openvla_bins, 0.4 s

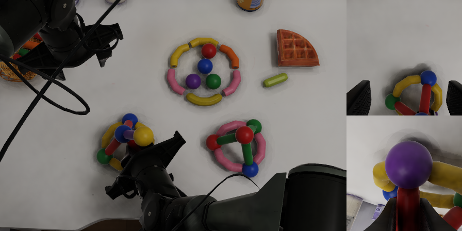R -69 60 786, -29 -40 87, -77 63 3, 17. L -159 -85 699, -1 27 96, 93 -35 11, 63. Camera 805, -1 -36 -93

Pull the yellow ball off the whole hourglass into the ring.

128 128 128 128 128 128 12 159 153 107 129 138 140 162
